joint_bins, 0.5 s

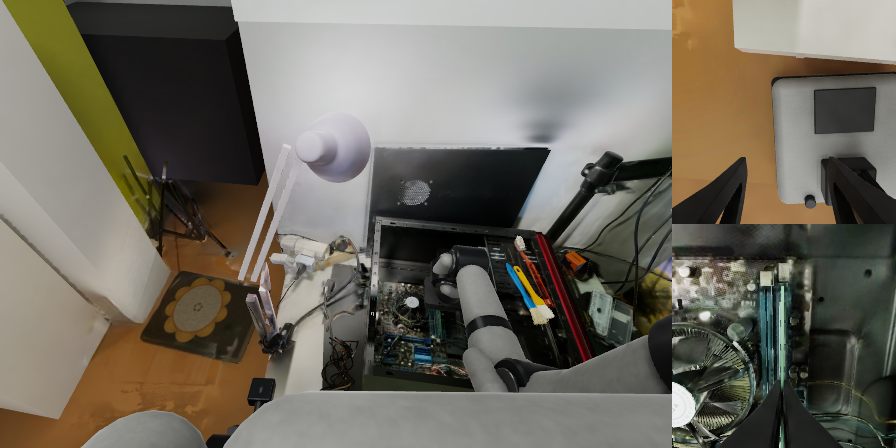R joints 1 -9 8 -78 -7 65 2, 496 -189 68, 21 -3 -98, -13 -99 0, 2. L joints 59 24 4 -139 5 60 0, 197 198 62, 26 -2 -97, -3 -100 1, 50. Torso joints 708. Base. Camera 66 60 803, 69 1 -72, 1 -100 0

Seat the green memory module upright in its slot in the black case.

126 121 136 138 111 121 117 0 128 128 128 128 128 128 128 143 128 128 128 128
